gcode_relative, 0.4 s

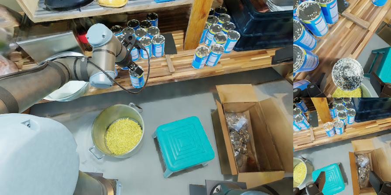R 376 -359 415, 45 1 -89, -2 -100 -2, 87. L 556 108 137, 30 -26 -92, -66 -75 0, 87. Camera 80 -4 763, 45 6 -89, 6 -100 -4

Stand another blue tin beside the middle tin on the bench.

T2 G91 G1 X-3.5 Y2.6 Z-2.0 A-0.2 B-0.1 C0.0 S87.6
